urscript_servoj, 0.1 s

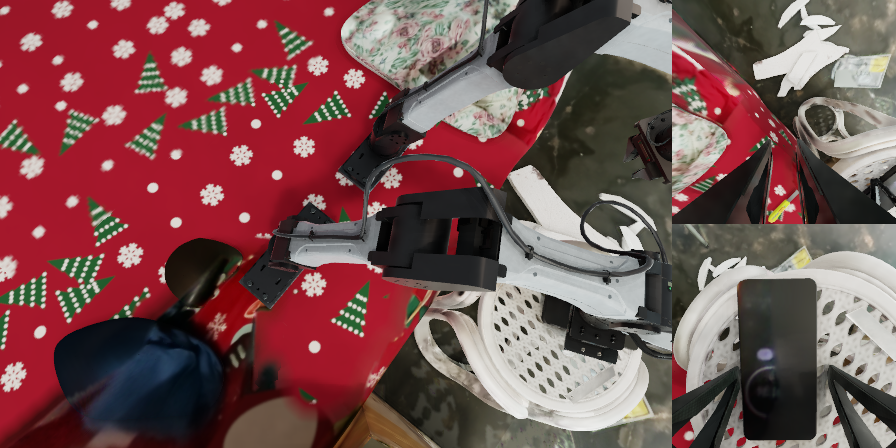R joints 27 128 110 -50 1 5, 468 88 475, 34 15 -93, 38 -93 -1, 93. L joints 24 116 107 -74 -5 -31, 376 332 532, 8 13 -99, 83 -56 -1, 27. Camera 142 -181 1110, -15 18 -97, 77 64 0
servoj([0.4723, 2.2366, 1.9204, -0.8723, 0.0252, 0.0902]) # right
rq_move(13) # right
servoj([0.4108, 2.0250, 1.8752, -1.2960, -0.0870, -0.5497]) # left
rq_move(185) # left

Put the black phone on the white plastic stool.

servoj([0.4775, 2.2372, 1.9645, -0.9307, 0.0239, 0.0872]) # right
rq_move(14) # right
rq_move(186) # left
